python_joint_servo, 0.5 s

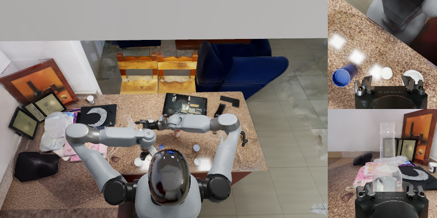R joints -157 -68 93 91 83 15 -20, 437 219 141, 0 97 -23, 100 0 0, 68. L joints 149 45 -102 -130 -5 33 76, 273 108 42, 0 0 -100, -59 81 0, 73. Camera -150 23 1272, 55 -2 -84, -3 -100 0
right.servo_j([-2.748, -1.181, 1.617, 1.592, 1.441, 0.258, -0.350])
right.gripper.move(0.068)
left.servo_j([2.595, 0.793, -1.774, -2.270, -0.089, 0.573, 1.326])
left.gripper.move(0.073)

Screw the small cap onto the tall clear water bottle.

right.gripper.move(0.027)
left.servo_j([2.586, 0.809, -1.657, -2.262, -0.084, 0.572, 1.209])
left.gripper.move(0.050)
